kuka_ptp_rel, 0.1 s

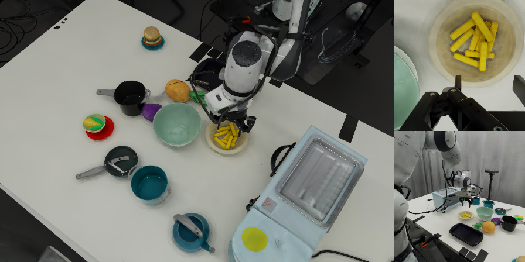R joints 14 35 8 -107 -7 147 0, 606 246 114, 6 3 -100, -45 89 0, 67. Camera 995 513 981, -31 -34 -89, -74 67 1

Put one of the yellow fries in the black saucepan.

PTP_REL {A1 0.48, A2 1.83, A3 -0.55, A4 0.15, A5 -0.52, A6 2.32, A7 0.27}
GRIP(28.8)
